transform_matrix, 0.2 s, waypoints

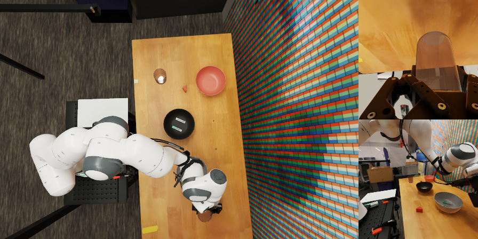R 636 -258 105, -7 -63 -77, 99 -12 1, 68. Camera 502 87 1246, 0 11 -99, 100 1 1
matrix: 0.100 0.992 -0.075 0.636 0.765 -0.124 -0.632 -0.258 -0.637 0.006 -0.771 0.105; gripper: 0.068

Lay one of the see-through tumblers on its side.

matrix: 0.103 0.994 -0.039 0.642 0.934 -0.110 -0.341 -0.180 -0.343 -0.002 -0.939 0.146; gripper: 0.027
